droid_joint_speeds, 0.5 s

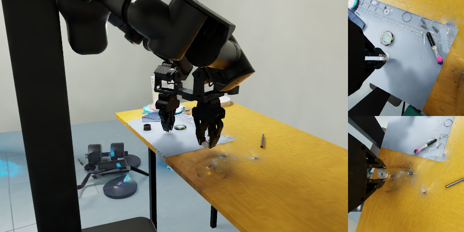R joints -39 -61 65 -107 -114 68 -49, 305 -269 82, 0 0 -100, 43 -90 0, 31. L joints -52 21 -90 -90 108 69 52, 276 27 26, -1 -1 -100, -84 -54 1, 11. Camera -104 -1106 490, 32 89 -33, 94 -34 0

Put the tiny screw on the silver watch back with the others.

[0.00, 0.00, 0.00, 0.00, 0.00, 0.00, 0.00, 0.81, -0.08, 0.17, 0.04, -0.27, 0.40, 0.02, 0.34, 0.89]
